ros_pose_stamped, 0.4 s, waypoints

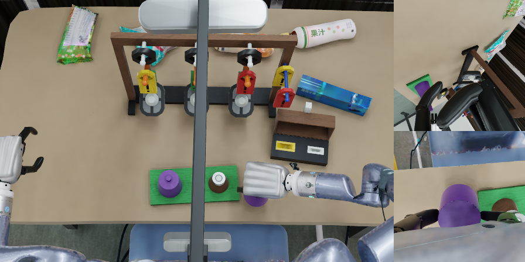R 254 -148 96, -1 -1 -100, 7 100 -1, 55, tips -13 84 139, -25 125 153, -27 73 96, -43 81 86, -57 79 69. L 330 389 176, 50 -63 -59, 83 16 54, 55, tips 24 79 132, 44 123 147, 37 72 86, 53 78 76, 67 77 62. Camera -72 0 1278, 38 0 -93, 1 -100 0
right_pose: {position: {x: 0.2537, y: -0.1484, z: 0.0959}, orientation: {x: -0.034, y: -0.999, z: 0.003, w: 0.007}}
right_gripper: {position: 0.0549}
right_thumb: {thumb_x: -0.0134, thumb_y: 0.0842, thumb_z: 0.1395}
right_index: {index_x: -0.0248, index_y: 0.1253, index_z: 0.1530}
right_middle: {middle_x: -0.0269, middle_y: 0.0727, middle_z: 0.0963}
right_ring: {ring_x: -0.0433, ring_y: 0.0807, ring_z: 0.0861}
right_little: {little_x: -0.0567, little_y: 0.0789, little_z: 0.0694}
left_pose: {position: {x: 0.3299, y: 0.3888, z: 0.1756}, orientation: {x: 0.648, y: 0.613, z: -0.039, w: 0.449}}
left_gripper: {position: 0.0548}
left_thumb: {thumb_x: 0.0238, thumb_y: 0.0792, thumb_z: 0.1324}
left_index: {index_x: 0.0441, index_y: 0.1233, index_z: 0.1470}
left_middle: {middle_x: 0.0373, middle_y: 0.0720, middle_z: 0.0856}
left_ring: {ring_x: 0.0531, ring_y: 0.0784, ring_z: 0.0765}
left_little: {little_x: 0.0667, little_y: 0.0767, little_z: 0.0622}

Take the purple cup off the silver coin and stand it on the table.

right_pose: {position: {x: 0.2472, y: -0.1626, z: 0.0778}, orientation: {x: -0.034, y: -0.999, z: 0.001, w: 0.007}}
right_gripper: {position: 0.0378}
right_thumb: {thumb_x: -0.0136, thumb_y: 0.0833, thumb_z: 0.1403}
right_index: {index_x: -0.0248, index_y: 0.1252, index_z: 0.1530}
right_middle: {middle_x: -0.0269, middle_y: 0.0727, middle_z: 0.0962}
left_pose: {position: {x: 0.3305, y: 0.3886, z: 0.1758}, orientation: {x: 0.648, y: 0.614, z: -0.039, w: 0.450}}
left_gripper: {position: 0.0573}
left_thumb: {thumb_x: 0.0231, thumb_y: 0.0808, thumb_z: 0.1307}
left_index: {index_x: 0.0442, index_y: 0.1227, index_z: 0.1469}
